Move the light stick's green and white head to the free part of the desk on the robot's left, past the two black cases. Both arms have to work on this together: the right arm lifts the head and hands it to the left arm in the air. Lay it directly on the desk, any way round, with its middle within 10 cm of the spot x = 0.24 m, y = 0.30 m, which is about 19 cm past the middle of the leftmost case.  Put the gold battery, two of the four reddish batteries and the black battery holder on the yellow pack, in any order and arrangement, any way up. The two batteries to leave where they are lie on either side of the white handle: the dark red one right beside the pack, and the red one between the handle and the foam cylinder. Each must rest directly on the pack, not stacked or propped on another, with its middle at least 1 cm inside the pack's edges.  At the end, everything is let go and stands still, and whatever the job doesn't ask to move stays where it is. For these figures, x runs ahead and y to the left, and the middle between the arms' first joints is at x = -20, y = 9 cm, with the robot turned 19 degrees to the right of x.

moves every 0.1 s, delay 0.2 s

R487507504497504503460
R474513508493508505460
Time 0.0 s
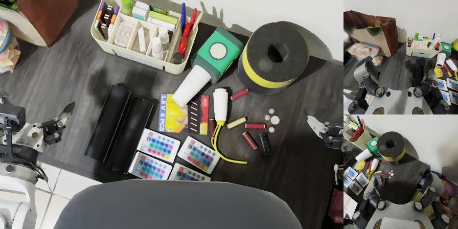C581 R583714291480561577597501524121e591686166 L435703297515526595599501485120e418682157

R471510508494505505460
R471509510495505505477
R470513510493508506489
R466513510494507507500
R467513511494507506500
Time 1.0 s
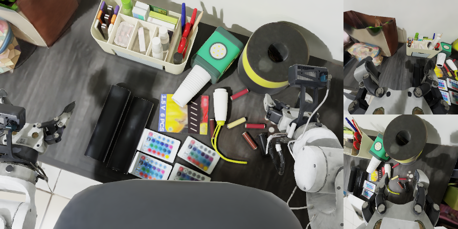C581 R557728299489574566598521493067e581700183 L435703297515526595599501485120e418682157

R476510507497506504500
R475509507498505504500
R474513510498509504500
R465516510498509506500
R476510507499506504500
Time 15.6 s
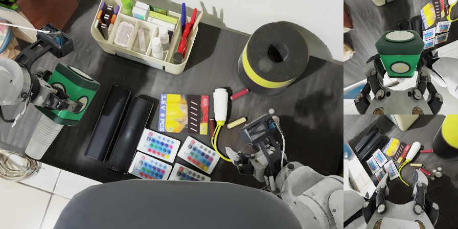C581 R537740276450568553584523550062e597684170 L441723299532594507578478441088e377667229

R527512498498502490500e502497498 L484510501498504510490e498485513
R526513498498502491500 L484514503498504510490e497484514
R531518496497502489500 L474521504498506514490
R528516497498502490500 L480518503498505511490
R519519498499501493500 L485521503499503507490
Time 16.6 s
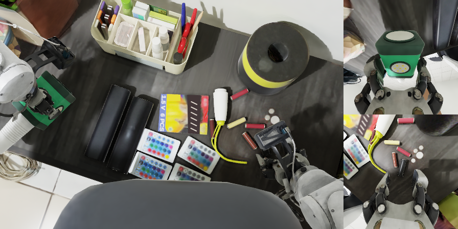C581 R557756273473582550588501547062e600682170 L424741299501600499572498430088e379662238

R502510501 L495517503
R502508502 L496514502e501495506
R502506502 L496511502e500492506
R502504502 L494507504
R501504501 L495506503
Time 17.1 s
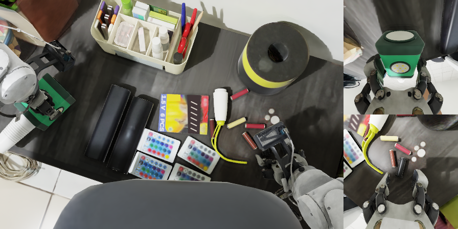C581 R558761273473583550589501546062e599683171 L422749300500600498571498430088e380663239

R501503502 L497505503
R502503501 L497505502
R502503502 L497506502
R502504501 L498506502e501495505
R502503502 L498504502e500494505
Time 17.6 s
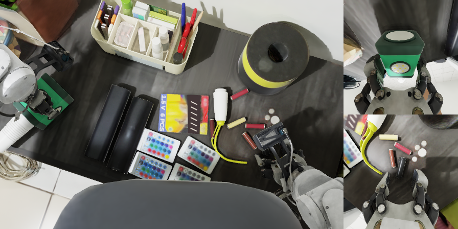C581 R558763273473583550589501546062e599684171 L421752301499600498572499430088e381662240

R502501502 L497500503
R501500502 L497499502
L498499502
R502500501 L498499502
R502500501 L499499502
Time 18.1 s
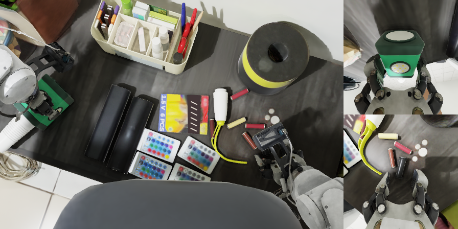C581 R558764273473583550589501546062e599684171 L420754301499600498571499430088e381661242

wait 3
R501500501500500500460 L500500501500500500529
R501500501500500500460 L500500501500500500529
R500499500500500500460 L500500500500501500525
R500499500500500500471 L501500499500501500507
R499500500500500500479
R499500500500500500479
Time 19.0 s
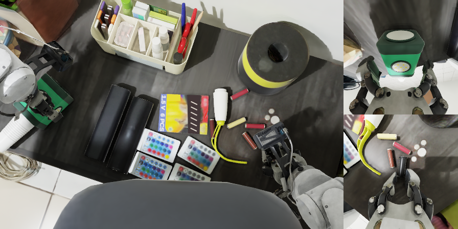C581 R558764273474583550589500546023e599684171 L420754302499600498571500430115e380660242

R500500499500500500479
R500485499 L500486500
R499470500 L500471500
R485476505501498500490 L498463501
R471490508501496500490 L497464500
R463496510500496500490 L497466499
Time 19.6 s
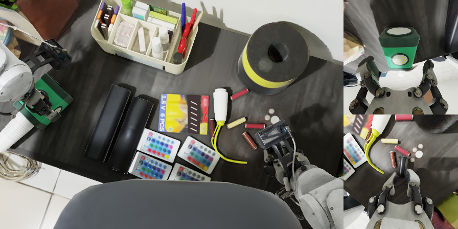C581 R558758273474583550589501546023e600683171 L420749301499600498571499430115e379659241

R475496509 L498479500
R474496509501497501490 L496479498e492482498
R469498510501496501490 L494474493e490478496
R462499511500495501490 L491468495
R475499508500497500490 L494479495
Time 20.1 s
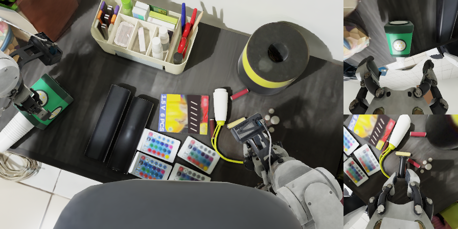C581 R546755277472583549586499550023e596689176 L419735299500600498571499430115e375652239

R475499509501497501490 L497491499
R470500510500497500490
R462499511500496500490 Le500491503
R473498508501497501490 Le500489504
R474500508500497501490
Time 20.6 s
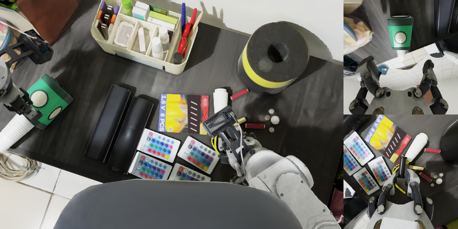C581 R529755281469583546583500556022e589697184 L417727298499600498571499430115e372646237

R470501509500496500490
R462499511500495500490
R474500508500497500490
R474501508501497501490
R473503508500496500490 Le500490504
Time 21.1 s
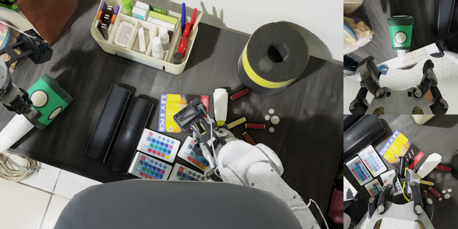C581 R515755285466583544579500561022e581702192 L416726298499600498571500430115e372644237

R471502508500496500490 Le500489504
R477501508
R483501505500498500490
R491506502
R497510501
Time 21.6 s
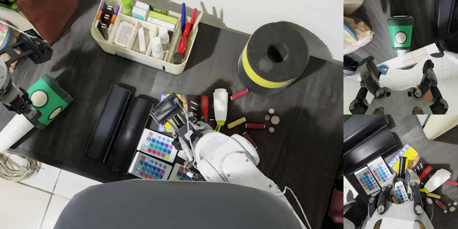C581 R502756289464583543576500565022e573705198 L416726298499600499571500430115e372641238

R499511499
R499508499 Le501492503
R499507499 Le501491504
R499506499
R498506499
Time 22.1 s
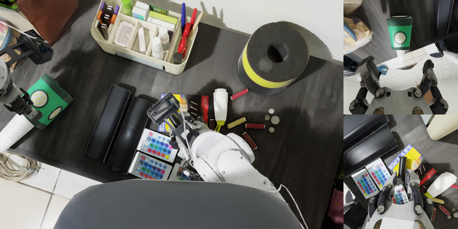C581 R501760289463583543576500565022e572705199 L417726298499600498571499430115e372640239

R498506499
R498506499
R499504499
R498501499
R498500499
